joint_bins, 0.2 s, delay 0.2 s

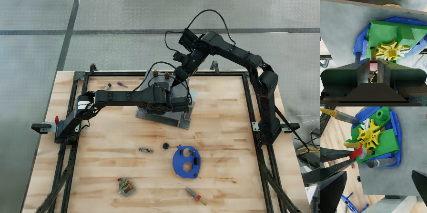R joints -41 121 111 -68 -42 -1, 208 -50 188, -40 56 -72, 66 -38 -65, 79. L joints 5 128 118 -75 -36 -77, 135 18 159, 59 -5 -81, 10 99 2, 12. Camera -310 19 1023, 43 1 -90, 0 -100 -1

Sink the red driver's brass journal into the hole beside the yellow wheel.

128 128 128 128 128 128 254 128 128 125 131 128 128 0
